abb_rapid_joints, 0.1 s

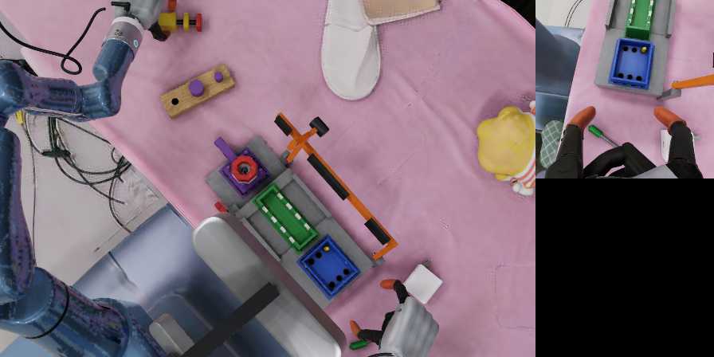R joints 35 -78 7 -115 -46 60 -21, 336 -139 107, -9 45 -89, 99 16 -2, 73, tips 29 86 131, 23 148 140, 4 69 73, -14 77 68, -33 79 67. L joints -33 -86 -13 -64 15 48 25, 425 492 27, 16 -20 -97, 79 61 0, 38, tips -17 91 122, -3 124 150, 7 71 81, 25 77 72, 45 80 77. Camera 223 -9 1374, 10 11 -99, 74 -67 0
T_ROB_R: MoveAbsJ [34.6,-77.6,7.0,-114.6,-45.7,60.0,-21.0], vmax, fine, tool0;
T_ROB_R: g_MoveTo 73.2;
T_ROB_R: Set_thumb [29.3,85.9,130.9];
T_ROB_R: Set_index [22.6,148.3,140.5];
T_ROB_R: Set_middle [3.6,69.1,73.4];
T_ROB_R: Set_ring [-13.6,77.3,67.5];
T_ROB_R: Set_little [-32.5,79.4,67.3];
T_ROB_L: MoveAbsJ [-32.5,-86.0,-12.9,-63.9,14.6,48.1,24.6], vmax, fine, tool0;
T_ROB_L: g_MoveTo 38.4;
T_ROB_L: Set_thumb [-17.2,90.9,122.1];
T_ROB_L: Set_index [-2.7,124.4,150.0];
T_ROB_L: Set_middle [7.0,71.3,80.6];
T_ROB_L: Set_ring [24.7,76.8,71.6];
T_ROB_L: Set_little [45.0,79.6,77.1];

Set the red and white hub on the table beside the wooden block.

T_ROB_R: g_MoveTo 79.4;
T_ROB_R: Set_thumb [29.2,86.4,130.7];
T_ROB_R: Set_index [22.6,147.9,140.5];
T_ROB_L: MoveAbsJ [-32.4,-82.0,-13.0,-69.4,13.5,49.5,25.7], vmax, fine, tool0;
T_ROB_L: g_MoveTo 47.6;
T_ROB_L: Set_thumb [-17.2,91.4,121.4];
T_ROB_L: Set_index [-2.6,123.7,149.8];
T_ROB_L: Set_little [45.1,79.6,77.2];
